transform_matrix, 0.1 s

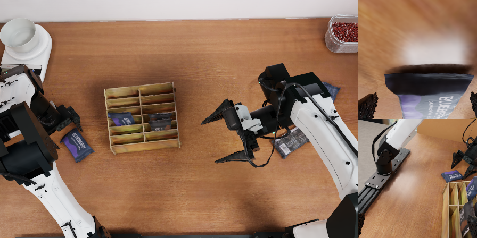R 218 -32 256, -25 92 -31, 96 29 6, 86. L 312 382 20, -28 -25 -93, 65 -76 0, 79. Camera 15 35 901, 37 1 -93, -1 -100 -2
right matrix: -0.139 0.957 -0.255 0.218 0.284 0.285 0.915 -0.032 0.949 0.055 -0.311 0.256; gripper: 0.086
left matrix: 0.705 0.652 -0.279 0.312 0.604 -0.758 -0.246 0.382 -0.372 0.005 -0.928 0.020; gripper: 0.079

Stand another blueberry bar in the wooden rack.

right matrix: -0.141 0.957 -0.255 0.219 0.284 0.286 0.915 -0.031 0.948 0.057 -0.312 0.256; gripper: 0.087
left matrix: 0.704 0.645 -0.297 0.311 0.597 -0.764 -0.243 0.378 -0.384 -0.006 -0.923 0.009; gripper: 0.078
